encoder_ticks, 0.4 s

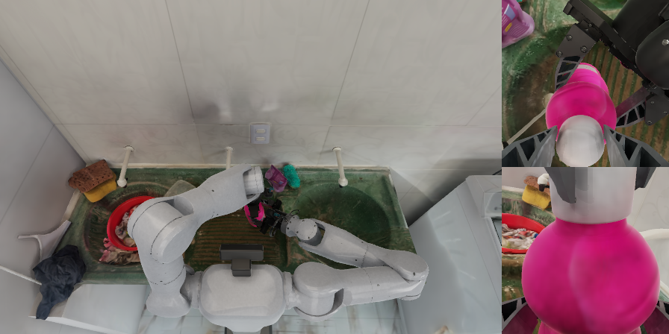R joints -33 -9 4 -138 52 3 -4, 345 -29 188, 55 78 -30, 84 -50 24, 60. L joints -80 -94 53 -112 -122 33 -32, 327 -26 266, 23 -8 -97, -96 -15 -22, 34. Camera -178 -30 1237, 57 1 -82, 1 -100 -1
1667,1947,2095,478,2637,2083,2001,60,1133,976,2647,776,662,2425,1682,34

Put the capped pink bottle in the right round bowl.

1667,1947,2095,478,2637,2083,2001,19,1168,1015,2612,776,951,2298,1575,0
